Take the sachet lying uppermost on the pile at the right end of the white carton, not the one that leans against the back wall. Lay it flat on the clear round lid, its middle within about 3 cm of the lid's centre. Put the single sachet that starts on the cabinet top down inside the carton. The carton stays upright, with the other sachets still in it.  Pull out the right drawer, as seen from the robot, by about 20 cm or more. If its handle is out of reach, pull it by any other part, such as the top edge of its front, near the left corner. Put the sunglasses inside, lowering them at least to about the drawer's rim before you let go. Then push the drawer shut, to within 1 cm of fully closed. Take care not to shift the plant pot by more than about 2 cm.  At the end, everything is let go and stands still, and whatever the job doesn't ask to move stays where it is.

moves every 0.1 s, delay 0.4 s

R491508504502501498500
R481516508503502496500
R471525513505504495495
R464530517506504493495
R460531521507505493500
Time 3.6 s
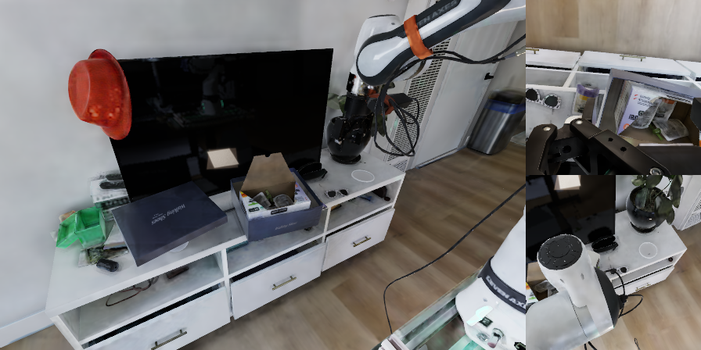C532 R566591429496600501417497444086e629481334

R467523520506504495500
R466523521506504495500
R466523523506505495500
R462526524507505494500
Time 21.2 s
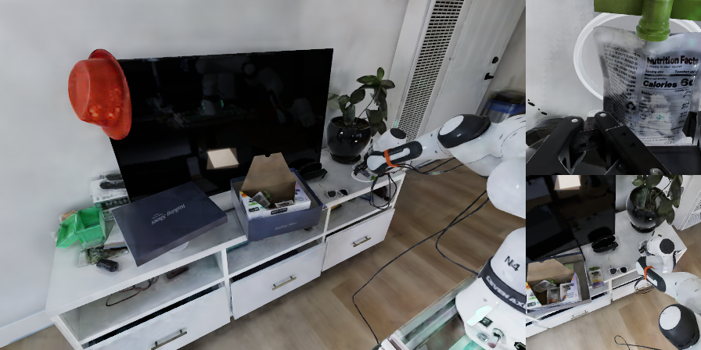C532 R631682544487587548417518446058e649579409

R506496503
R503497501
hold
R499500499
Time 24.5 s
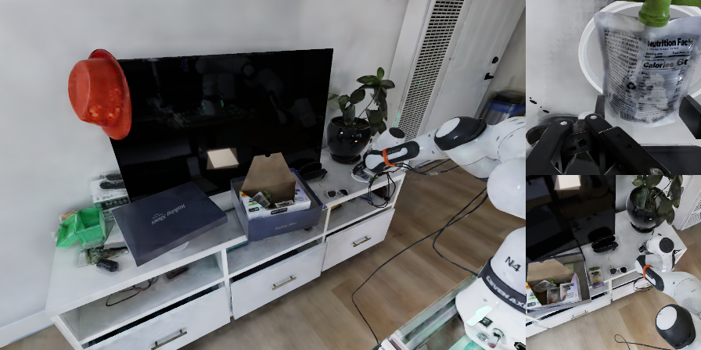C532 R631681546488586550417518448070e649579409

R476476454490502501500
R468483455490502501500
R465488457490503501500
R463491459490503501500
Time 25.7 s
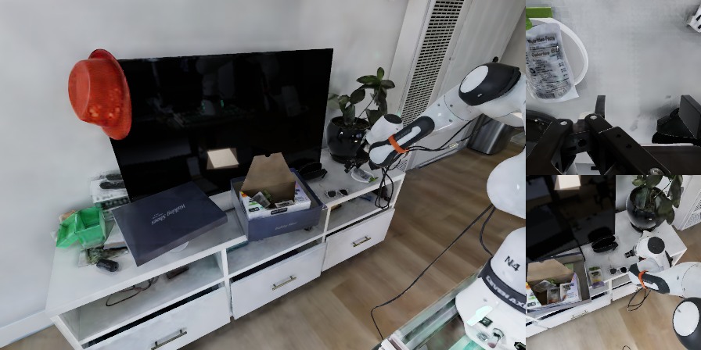C532 R609665521483591537413504450070e650543408

R459490466490504500500
R457489465490503500500
R457489465489503500500
R458489465489503500500
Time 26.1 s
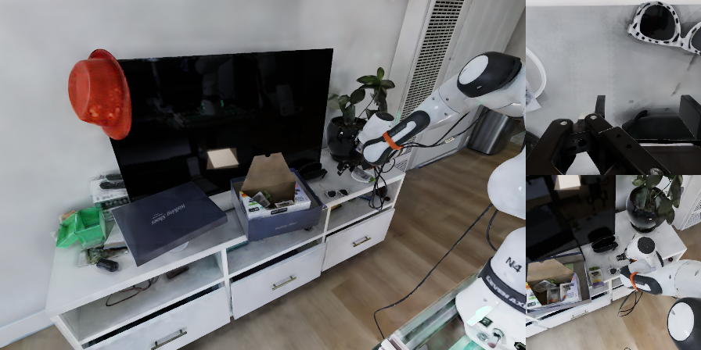C532 R600664513482593531412498453070e647538407

R459489467490503501500
R463489470491503500500
R467490473492503500500
R474491479493502499500
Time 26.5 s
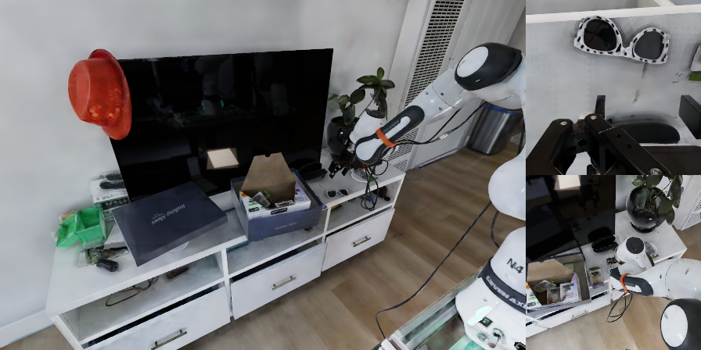C532 R586663502480595523410492456070e642533406

R478492482493502499500
R481492485494501499500
R482492487495501499500
R484493488495501499500
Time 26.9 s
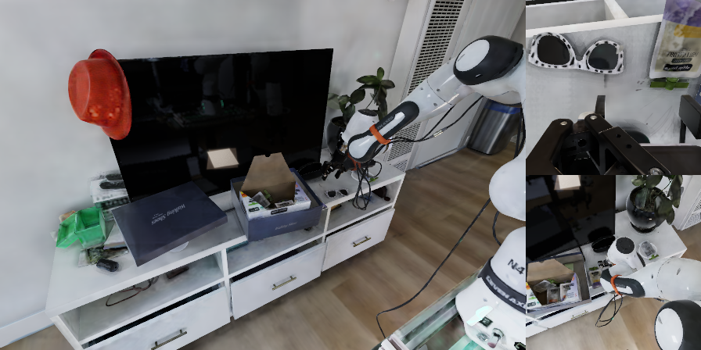C532 R576661495478596517409487460070e638529406

R484493489495501499500
R487493491496500499500
R487493492496500499500
R487493491496500499500
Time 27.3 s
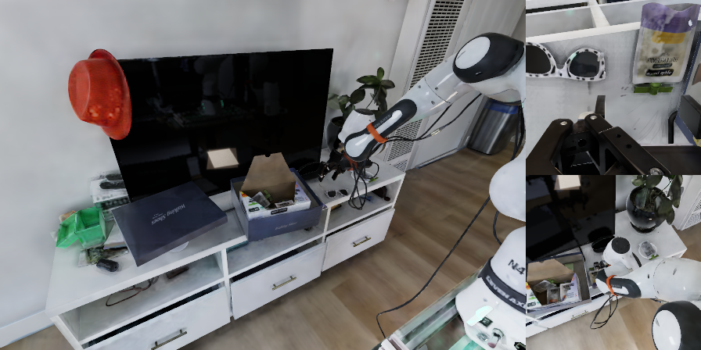C532 R572661491477596514409484461070e637528405

R486492491496500499500
R487492492497500498500
R489493494497500498500
R491493495497500498500
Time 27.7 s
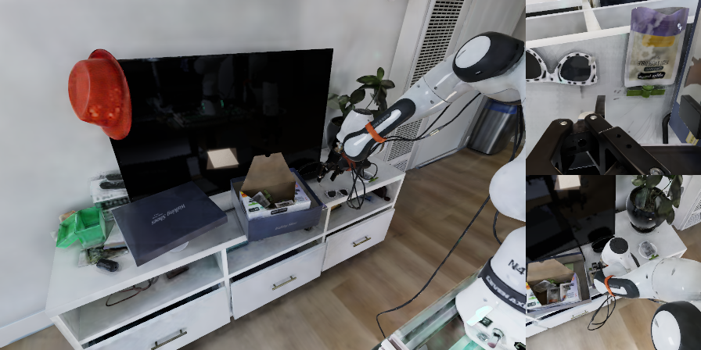C532 R570661489477596513409483462070e636528405

R493493496497500498500
R493494496497500498500
R493494496497500498500
R493494498
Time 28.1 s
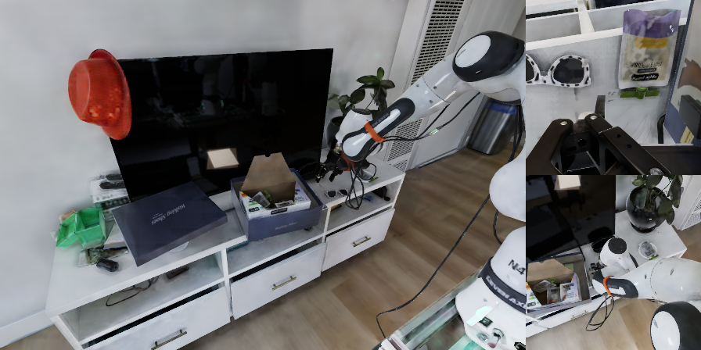C532 R569660488476596512409482463070e636528405

R495495500
R497498502
R500500503
R500502503
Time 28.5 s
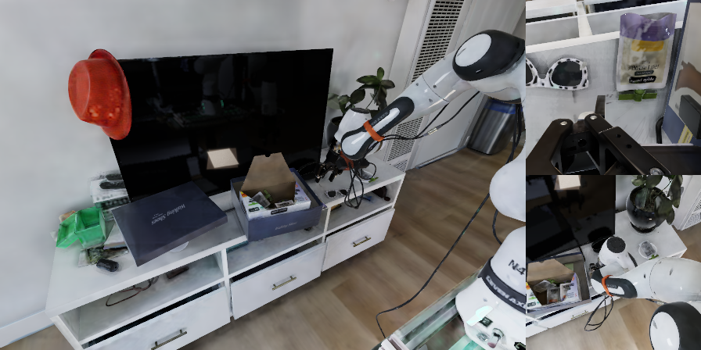C532 R568660487477597510409482463070e635527405

R500502503
R500502502
R500503502
R500503502
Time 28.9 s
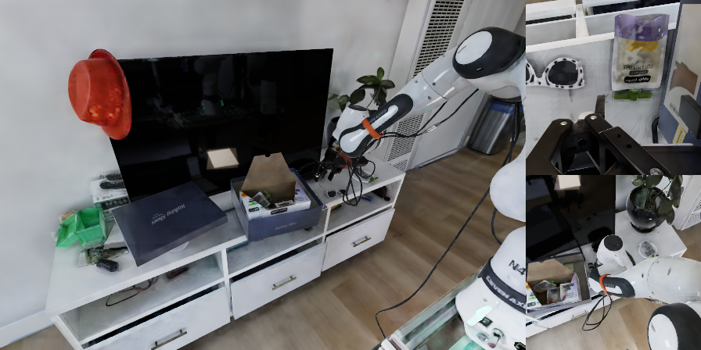C532 R567658487478597509409483463070e634526404

R500503501
R500503501
R500502501
hold
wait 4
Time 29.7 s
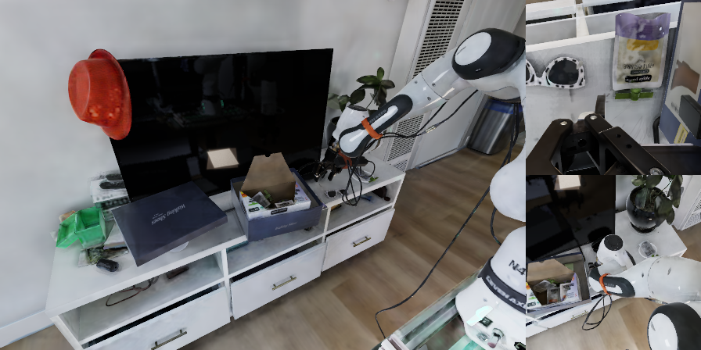C532 R567659487478597509409483463070e634526404

R495511501
R491522503
R486534505
R481542507
R478543508
R478540509503500501500
R483528509504500501500
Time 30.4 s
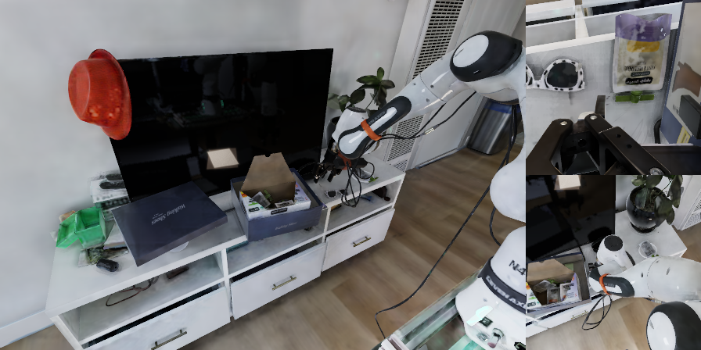C532 R567660487478597509408483464070e634528405

R486523510504500501500
R489519510504501501500
R491516510503501500500
R492515509503501500500
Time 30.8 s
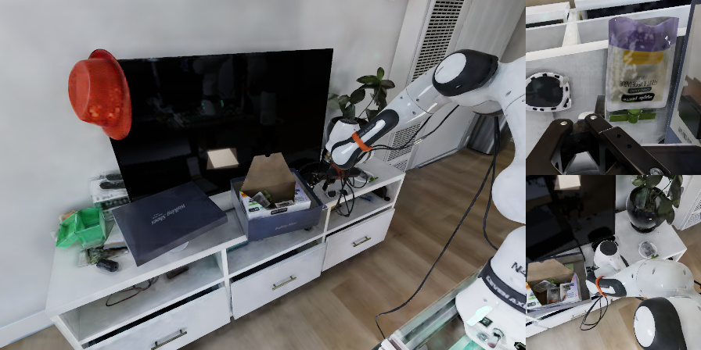C532 R562673487479597506409482463070e629537409

R492514508503500501500
R493513507503500501500
R493511506503500501500
R494511506503500500500
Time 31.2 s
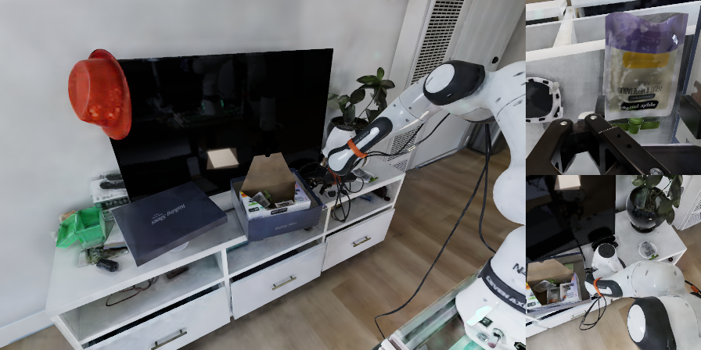C532 R560679488478597507409482463070e627543411

R494510507504500500500
R494509507504499500500
R494506506504499501500
R494504505503500501500
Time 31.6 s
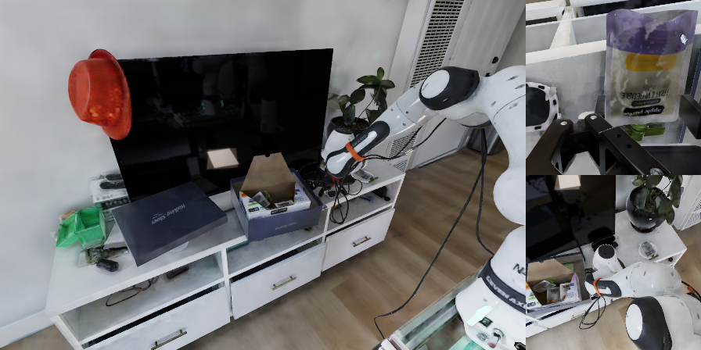C532 R559682488478597507409482464070e626546411

R495503505503499501500
R495502504503499501500
R495501504503499501500
R495501504503499500500
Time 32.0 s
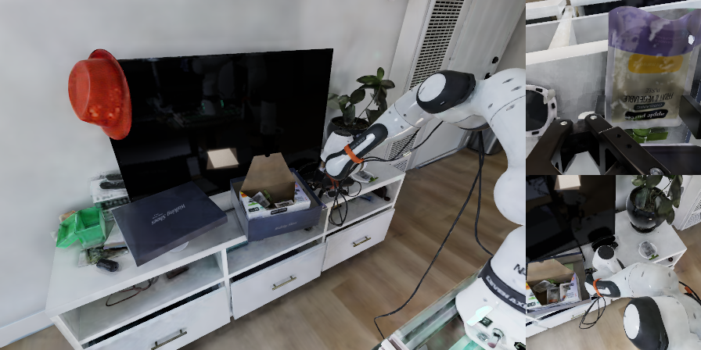C532 R559685489479597507408482464070e625548412

R495501504503499500500
R496501503
R496500501
R497500500
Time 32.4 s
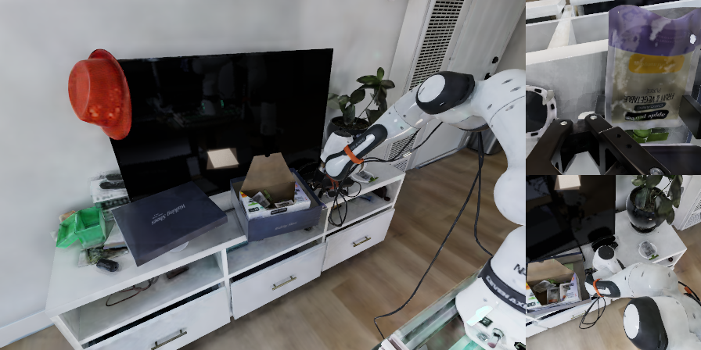C532 R559685489478597507409482464070e625548412

R497500499
R497500498
R498500498
R498500498
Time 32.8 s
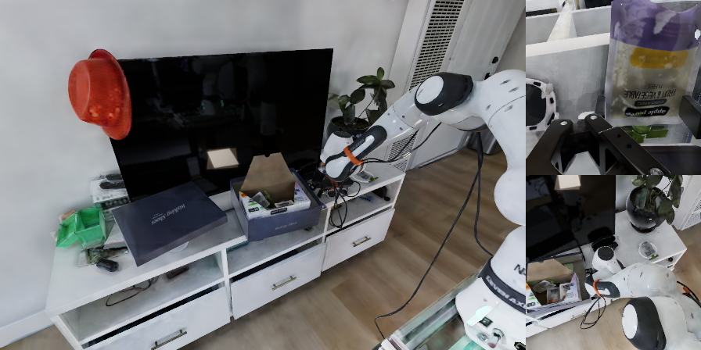C532 R559685490478597509409483462070e624549412

hold
hold
hold
hold
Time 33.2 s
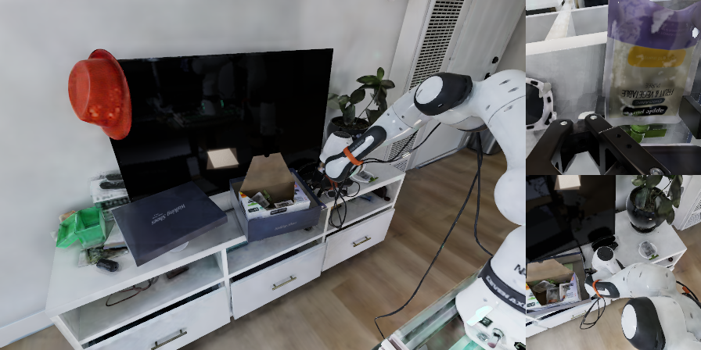C532 R558685490478597510409483462070e624549412

R501500499500500500460
R501500499500500500460
R501500499500500500460
R504501499500500500460
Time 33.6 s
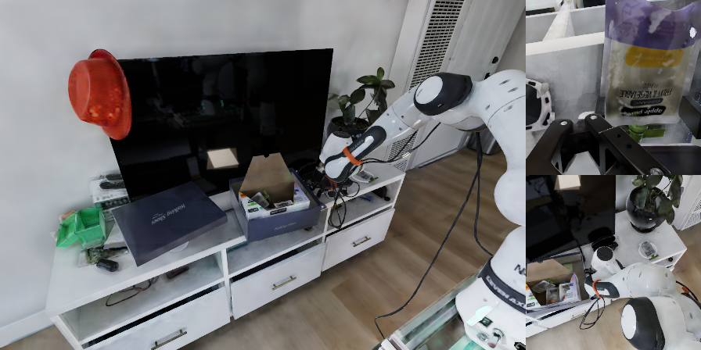C532 R558685490478597510409483463070e624549412

R505501500500500500460
R505501500500500500460
R505501500
R505501500
